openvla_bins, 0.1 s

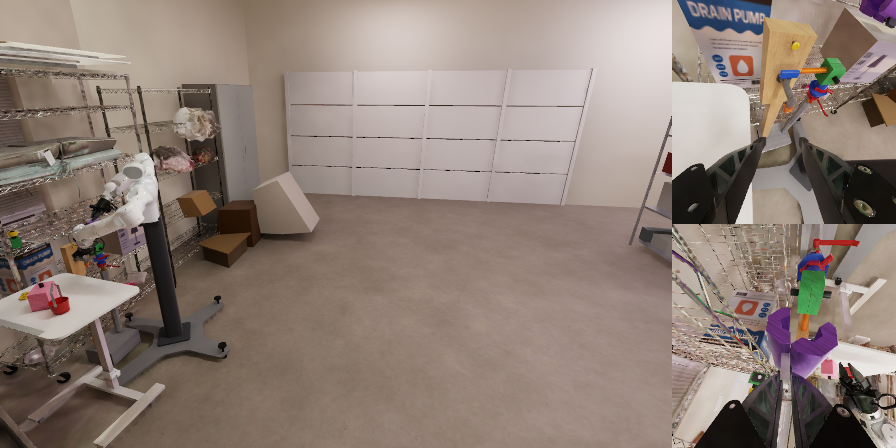R -1660 -36 2378, -28 85 -45, 96 24 -15, 8. L -1508 198 2120, -45 54 71, 47 -54 70, 46. Camera 1026, 0 -94 -35

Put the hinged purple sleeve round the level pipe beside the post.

128 138 121 129 125 132 0 129 131 117 122 133 128 135
